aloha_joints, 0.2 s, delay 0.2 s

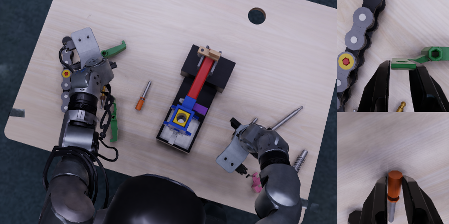R joints -63 -23 72 61 -54 -36 32, 275 -124 15, 6 8 -100, 38 92 10, 14. L joints -50 24 11 53 -43 39 39, 337 295 57, 31 39 -87, 66 -75 -10, 18. Camera 112 11 1082, 16 5 -99, 32 -95 0
[-0.879, 0.424, 0.197, 0.927, -0.752, 0.681, 0.688, 0.22, -1.101, -0.393, 1.252, 1.062, -0.942, -0.623, 0.554, 0.17]

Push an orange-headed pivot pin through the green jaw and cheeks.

[-0.777, 0.478, 0.235, 0.565, -0.849, 0.922, 0.826, 0.00, -1.050, -0.591, 1.174, 0.666, -0.853, -0.553, 0.778, 0.00]
